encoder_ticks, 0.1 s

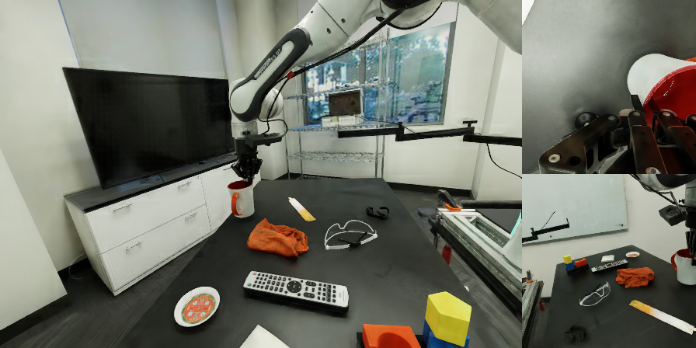R joints -21 37 3 -89 1 128 10, 677 -215 116, 4 6 -100, 49 87 7, 9. Camera 425 455 360, 28 -92 -28, -96 -25 -12
1809,2474,2079,1031,2063,3509,2158,9

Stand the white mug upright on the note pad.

1844,2353,2084,929,2065,3481,2198,0
